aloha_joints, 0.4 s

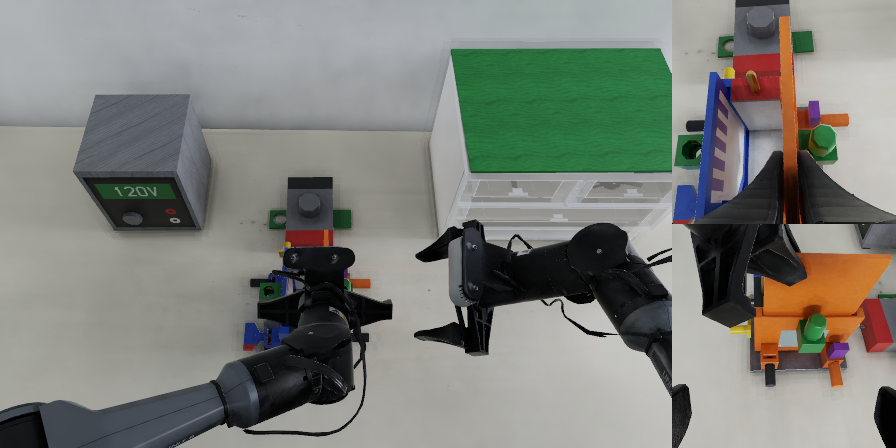R joints 5 85 -58 53 65 -106, 278 -110 222, 11 72 -68, 99 -7 8, 99. L joints -63 98 -69 46 54 -85, 296 21 186, 66 2 -75, 1 -100 -1, 6. Camera 4 4 865, 51 0 -86, 1 -100 0
[-1.098, 1.714, -1.203, 0.806, 0.946, -1.491, 0.06, 0.094, 1.479, -1.005, 0.917, 1.136, -1.850, 0.99]

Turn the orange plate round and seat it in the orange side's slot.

[-1.092, 1.731, -1.171, 0.823, 0.915, -1.522, 0.00, 0.094, 1.479, -1.005, 0.917, 1.136, -1.850, 1.00]
